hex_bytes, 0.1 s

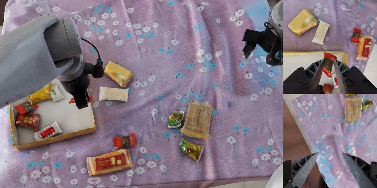R 315 668 370, 0 100 0, -95 0 32, 65. L -162 740 288, 5 99 -9, 31 -11 -94, 24. Camera 825, 0 93 38, 100 0 0

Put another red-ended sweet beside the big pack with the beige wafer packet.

8008008008008008003598C37EE80781F80F8A8C16
